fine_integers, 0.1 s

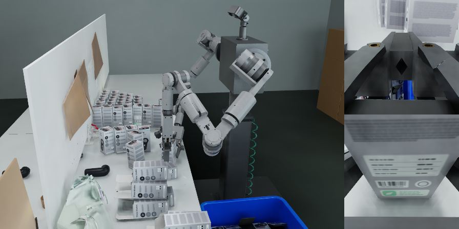R 349 67 53, 29 79 -53, 94 -35 -1, 73. L 401 482 262, 2 1 -100, 2 -100 -1, 0. Camera 502 1778 935, -9 -94 -34, -100 10 0
34894,6716,5257,-19321,-13355,-10582,7310,40064,48157,26201,-31288,-315,-380,0

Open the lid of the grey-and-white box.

34856,6912,5228,-19320,-13329,-10571,7420,40105,48263,26287,-31275,-359,-400,0
